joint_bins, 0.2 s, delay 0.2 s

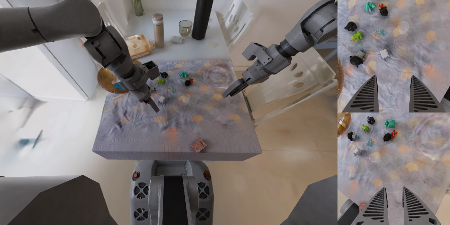R joints 20 -76 -72 -104 112 -79 -9, 435 -253 141, 3 35 -94, 40 -86 -31, 43. L joints -26 59 87 -125 -113 68 35, 412 104 101, 15 -20 -97, -80 -60 0, 88. Base. Head 0 60. Camera 50 26 633, 51 -1 -86, 0 -100 0

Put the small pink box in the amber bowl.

128 128 128 128 128 128 128 94 120 99 153 120 100 90 163 189 128 128 128 128 128
